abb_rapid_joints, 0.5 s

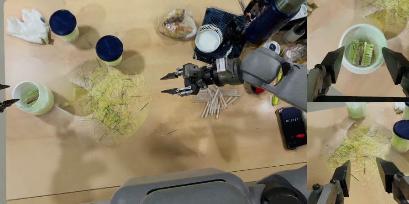R joints -146 -17 109 123 67 -21 -35, 356 -18 215, 7 83 -56, 100 -9 0, 41. L joints 148 -5 -124 -88 -34 21 81, 395 480 197, 28 -46 -84, -85 -53 0, 56. Camera 166 41 1046, 17 -2 -99, -13 -99 0
T_ROB_R: MoveAbsJ [-146.2,-17.4,109.0,122.6,67.5,-20.9,-35.4], vmax, fine, tool0;
T_ROB_R: g_MoveTo 40.6;
T_ROB_L: MoveAbsJ [147.8,-5.0,-123.7,-88.0,-34.3,20.9,80.8], vmax, fine, tool0;
T_ROB_L: g_MoveTo 55.9;

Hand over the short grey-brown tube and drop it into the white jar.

Stop;
